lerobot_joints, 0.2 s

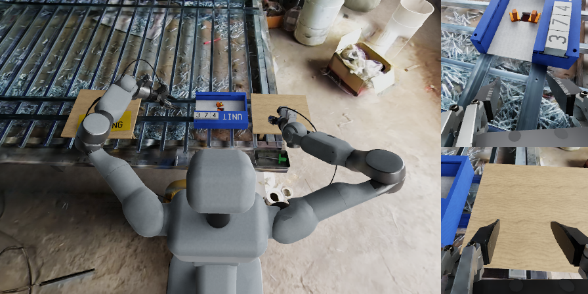R joints 73 28 -121 113 122 -7 33, 606 -301 195, 76 1 -65, 4 -100 3, 65. L joints -45 -49 103 -53 -79 2 62, 674 233 192, 26 -65 -72, -94 -34 -3, 56. Camera -197 8 1206, 51 -1 -86, 2 -100 3
{"right_j1.pos": 73.0, "right_j2.pos": 28.4, "right_j3.pos": -121.1, "right_j4.pos": 113.2, "right_j5.pos": 121.7, "right_j6.pos": -7.1, "right_j7.pos": 32.8, "right_grip.pos": 65, "left_j1.pos": -45.4, "left_j2.pos": -48.9, "left_j3.pos": 102.6, "left_j4.pos": -52.7, "left_j5.pos": -79.5, "left_j6.pos": 1.8, "left_j7.pos": 62.2, "left_grip.pos": 56}

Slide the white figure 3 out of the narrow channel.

{"right_j1.pos": 70.9, "right_j2.pos": 31.0, "right_j3.pos": -118.7, "right_j4.pos": 113.4, "right_j5.pos": 126.4, "right_j6.pos": -3.6, "right_j7.pos": 37.5, "right_grip.pos": 66, "left_j1.pos": -43.0, "left_j2.pos": -50.8, "left_j3.pos": 98.7, "left_j4.pos": -50.9, "left_j5.pos": -76.7, "left_j6.pos": 0.3, "left_j7.pos": 66.4, "left_grip.pos": 58}
